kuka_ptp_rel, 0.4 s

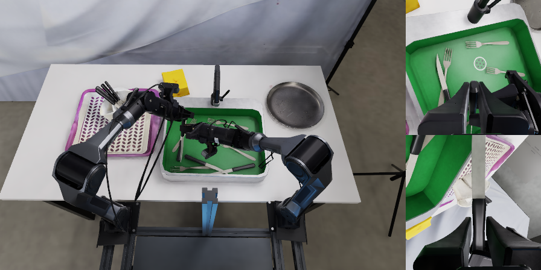R joints 49 99 -44 -39 -34 -109, 285 60 174, 41 84 -34, -55 53 64, 18. L joints -28 90 -70 -25 48 9, 322 65 204, 29 -47 -83, -41 -85 34, 10. Camera -170 3 974, 47 -1 -88, -2 -100 0

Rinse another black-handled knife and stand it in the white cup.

R: PTP_REL {A1 -0.68, A2 -1.28, A3 1.21, A4 -1.00, A5 -0.19, A6 0.74}
R: GRIP(31.5)
L: PTP_REL {A1 0.00, A2 0.00, A3 0.05, A4 0.00, A5 0.00, A6 0.03}
L: GRIP(0.0)
